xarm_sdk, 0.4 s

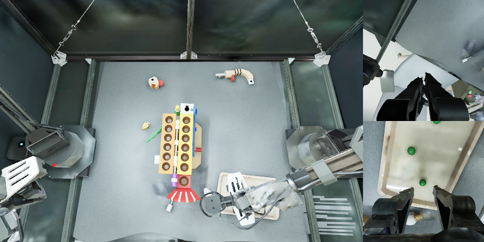R -161 -152 41, 0 3 -100, -98 -19 0, 30. L -157 356 316, -25 -18 -95, 57 -82 0, 0. Camera -146 29 828, 32 1 -95, 1 -100 0
right.set_servo_cartesian([-160.6, -152.4, 40.9, -179.8, 2.0, -78.8])
right.set_gripper_position(429)
left.set_servo_cartesian([-157.3, 355.7, 315.6, 179.7, 18.0, 34.9])
left.set_gripper_position(0)

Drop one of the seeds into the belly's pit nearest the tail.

right.set_servo_cartesian([-156.7, -157.0, 20.7, -179.9, 0.8, -79.1])
right.set_gripper_position(438)
left.set_servo_cartesian([-157.3, 355.7, 315.7, 179.8, 17.8, 34.8])
